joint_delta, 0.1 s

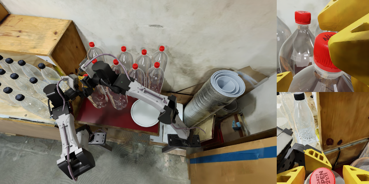R joints 67 128 139 -29 3 0, 258 277 356, 41 85 -32, 90 -43 1, 44. L joints 30 42 34 -6 67 5, 258 284 295, 80 -60 -10, -58 -80 13, 72. Camera -145 -4 913, 49 0 -87, 2 -100 1

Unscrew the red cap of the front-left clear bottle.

R500500500500501502501 L496502498486492503497
